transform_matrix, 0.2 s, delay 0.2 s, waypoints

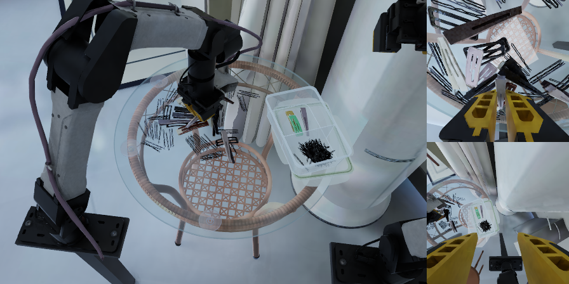R 275 -255 309, 46 -2 -89, 2 -100 3, 60. L 309 95 30, -5 4 -100, -62 -79 0, 9. Camera -199 1 695, 54 7 -84, 12 -99 0
right matrix: 0.889 0.016 0.457 0.275 0.027 -0.999 -0.017 -0.255 0.457 0.028 -0.889 0.309; gripper: 0.060
left matrix: 0.784 -0.618 -0.054 0.309 -0.617 -0.786 0.039 0.095 -0.067 0.003 -0.998 0.030; gripper: 0.009

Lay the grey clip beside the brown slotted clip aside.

right matrix: 0.887 0.014 0.462 0.275 0.026 -0.999 -0.019 -0.255 0.461 0.029 -0.887 0.309
left matrix: 0.784 -0.620 -0.017 0.322 -0.620 -0.785 0.014 0.072 -0.021 -0.001 -1.000 0.085; gripper: 0.005
